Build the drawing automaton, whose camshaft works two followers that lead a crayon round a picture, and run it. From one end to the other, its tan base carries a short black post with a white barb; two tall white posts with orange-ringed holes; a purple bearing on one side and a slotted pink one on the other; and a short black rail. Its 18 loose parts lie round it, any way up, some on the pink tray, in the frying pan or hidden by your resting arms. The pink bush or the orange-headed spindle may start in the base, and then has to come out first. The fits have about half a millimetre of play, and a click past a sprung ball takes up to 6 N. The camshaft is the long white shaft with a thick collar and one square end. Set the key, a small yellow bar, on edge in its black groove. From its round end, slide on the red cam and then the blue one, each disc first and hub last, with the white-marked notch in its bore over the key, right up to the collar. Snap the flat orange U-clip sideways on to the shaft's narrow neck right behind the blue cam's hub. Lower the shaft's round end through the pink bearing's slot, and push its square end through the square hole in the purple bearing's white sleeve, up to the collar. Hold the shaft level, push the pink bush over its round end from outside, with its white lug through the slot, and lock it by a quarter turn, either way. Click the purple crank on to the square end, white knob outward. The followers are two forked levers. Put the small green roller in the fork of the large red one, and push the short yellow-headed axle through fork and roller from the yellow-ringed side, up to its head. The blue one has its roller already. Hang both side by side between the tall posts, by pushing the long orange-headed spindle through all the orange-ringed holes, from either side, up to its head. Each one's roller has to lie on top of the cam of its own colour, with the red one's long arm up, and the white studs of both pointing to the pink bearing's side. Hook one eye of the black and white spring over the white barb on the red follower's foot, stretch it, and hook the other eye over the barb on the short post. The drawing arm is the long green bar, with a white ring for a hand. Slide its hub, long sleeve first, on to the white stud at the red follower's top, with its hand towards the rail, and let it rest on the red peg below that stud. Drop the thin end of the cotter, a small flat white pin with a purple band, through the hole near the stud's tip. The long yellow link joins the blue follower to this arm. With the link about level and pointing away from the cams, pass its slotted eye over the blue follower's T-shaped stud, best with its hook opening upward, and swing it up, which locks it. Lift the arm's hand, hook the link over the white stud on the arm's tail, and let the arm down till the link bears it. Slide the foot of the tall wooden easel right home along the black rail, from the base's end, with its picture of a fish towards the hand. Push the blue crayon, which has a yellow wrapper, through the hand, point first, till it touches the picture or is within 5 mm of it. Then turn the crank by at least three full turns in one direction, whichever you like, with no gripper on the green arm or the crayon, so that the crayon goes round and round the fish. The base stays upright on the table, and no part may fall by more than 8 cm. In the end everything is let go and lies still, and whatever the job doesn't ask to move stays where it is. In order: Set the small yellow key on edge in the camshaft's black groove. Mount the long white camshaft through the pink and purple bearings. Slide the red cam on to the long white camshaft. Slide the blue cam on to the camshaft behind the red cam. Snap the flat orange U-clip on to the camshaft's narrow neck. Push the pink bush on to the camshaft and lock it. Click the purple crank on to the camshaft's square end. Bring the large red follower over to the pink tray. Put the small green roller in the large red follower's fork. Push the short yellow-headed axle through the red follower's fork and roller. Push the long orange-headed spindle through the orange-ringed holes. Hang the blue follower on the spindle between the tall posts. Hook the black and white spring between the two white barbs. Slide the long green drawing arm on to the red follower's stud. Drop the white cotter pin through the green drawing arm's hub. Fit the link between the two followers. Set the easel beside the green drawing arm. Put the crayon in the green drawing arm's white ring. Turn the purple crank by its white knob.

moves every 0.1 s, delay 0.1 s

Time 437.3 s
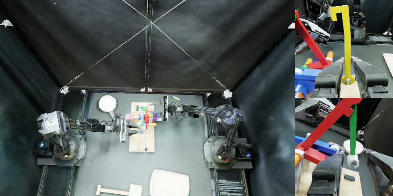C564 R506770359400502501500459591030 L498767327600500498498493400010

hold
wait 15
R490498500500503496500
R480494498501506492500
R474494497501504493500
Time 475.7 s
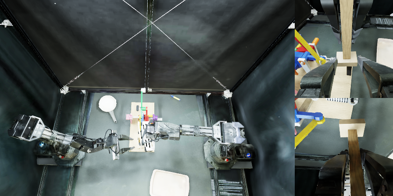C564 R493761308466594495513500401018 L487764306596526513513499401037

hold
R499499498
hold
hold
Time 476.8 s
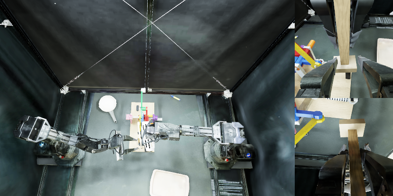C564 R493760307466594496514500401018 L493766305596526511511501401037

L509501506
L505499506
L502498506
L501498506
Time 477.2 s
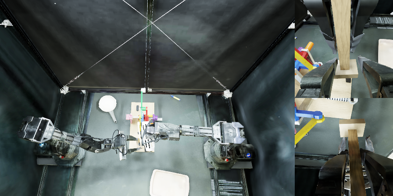C564 R493760307466594496514500401018 L496767306596526511511501401037

L500499505
L500499505
L500498505
L500498504
L500500503
hold
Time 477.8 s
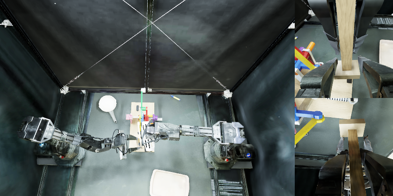C564 R493760307466594496514500401018 L496767307596526512512500401037

hold
hold
hold
L500499500500500500463
L500500499500500500463
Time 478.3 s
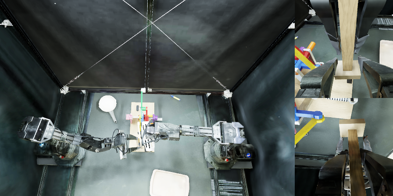C564 R493760307466594496514500401018 L496767307596526512513500401029

L500500500500500500478
L499500499500500501483
L499500499500500501483
L500500500500500500483
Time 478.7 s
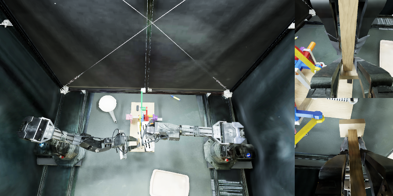C564 R493760307466594496514500401018 L496767307596526512513500401018

hold
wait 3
R500499500500500500517
R500500500500500500517
R512496502500500500514
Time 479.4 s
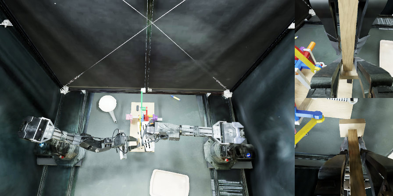C564 R493760307466594496514500401025 L496767307596526512513500401018

R526493504
R535489505
R539488508
R527495507
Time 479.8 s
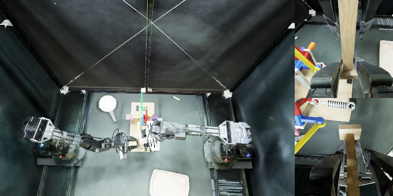C564 R500757307465594496514501401033 L496766307596526512513500401018

R514500505
R507505503
R506505502
R505505502
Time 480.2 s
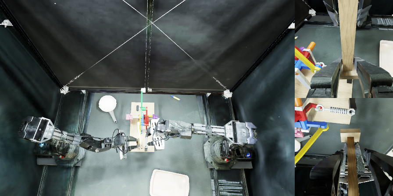C564 R504755308465593496514501401033 L496766307596526512513500401018

R504504503
R503504503
R502502501
hold
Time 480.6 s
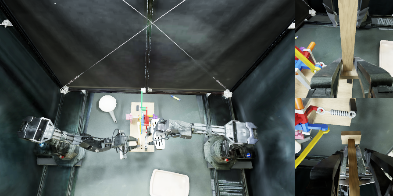C564 R505756309466594496514501401033 L496766307596526512513500401018

hold
hold
R503499527511491506500 L482498514501501495490
R507498554521482512500 L464496528502503491490
R513498574530478514500 L458492543502503489490
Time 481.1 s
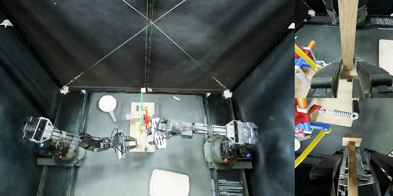C564 R506756313463593499522508403033 L493767309597523511511499401018

R519497579534478513500 L460493546503504490490
R525497573537477509500 L465497546504504494490
R529497569539478505500 L469499546504504496490
R529498564540479501500 L477502549503504500490
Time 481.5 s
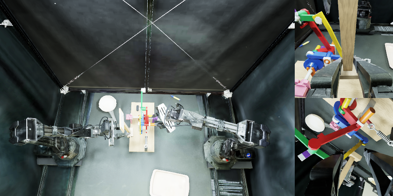C564 R514754338448582522546549426033 L480764325599512508508499400018

R528502561541480497500 L483504553502504502490
R520507561541480494500 L490507555502504504490
R514511561540481493500 L493506557502504504490
R504519561540480491500 L497508557501503504490
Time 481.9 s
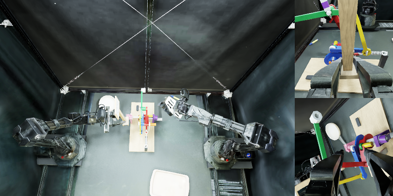C564 R523755359442568545562573472033 L474766343599514503503500400018

R495526560539480489500 L499509558501502504490
R485534552536477488500 L503511555500501504490
R480540544534475487500 L506511555500501504490
R479546531529472489500 L510514551500501504490
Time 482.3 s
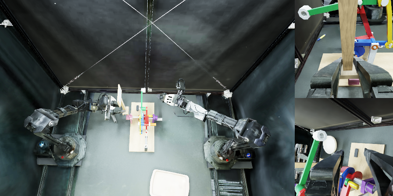C564 R522762378436551557572565523033 L474770361598520499499500400018

R480549521524472490500 L512516549501500504490
R483554507520469491500 L512516549500499504490
R485558497518467492500 L511515550501499504490
R490557487515466495500 L515519542
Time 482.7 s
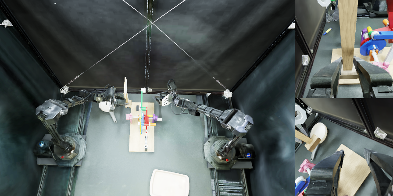C564 R516779384423545546563543564033 L478777376597526496496500400018

R495558480511467497500 L519523533
R498537484505478499500 L522526522
R498518492501490500500 L524525516
R497505498500497501500 L524522513
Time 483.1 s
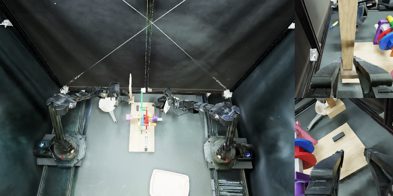C564 R515795379413544524540532586033 L483787385596528497497499400018

R497502501 L524520511
R498501501 L521519509
R497501501 L520517508
R498501501 L513509506
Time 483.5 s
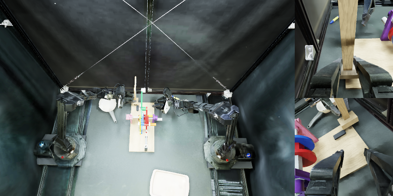C564 R515796378413544522538532587033 L489797387596528496496499400018

R498499501 L508500505
L506497502
L506494503
L505495503
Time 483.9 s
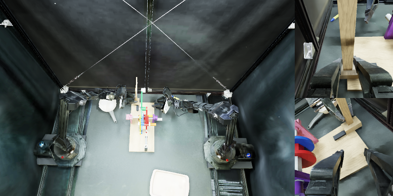C564 R515796379413543522538533587033 L491800388596528497497499400018

L504494503
L502497503
L500498502
hold
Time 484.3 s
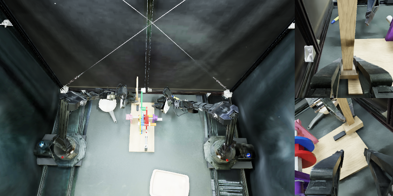C564 R515796379412543522538533587033 L492799388596527498498500400018

L500498500
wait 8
L501501499
L501504499500501499490
L501505499
L501505498
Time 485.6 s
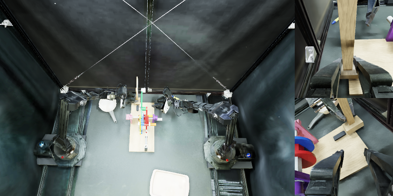C564 R515796379412543522538533587033 L492799389596526498498501400018

L501506499
L500506500
L501506499
L500505499
L500503499
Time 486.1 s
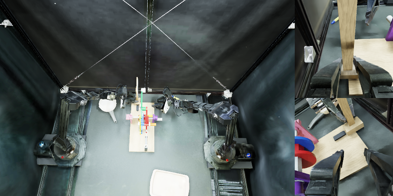C564 R515796379412543522538533587033 L492799388597526498497501400018

L500502500
hold
hold
hold
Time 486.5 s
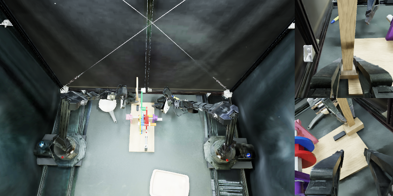C564 R515796379412543522538533587033 L492800388597526497497501400018

hold
L500501499
L499503499
L499502498
L499502499
L500501497
L499501496
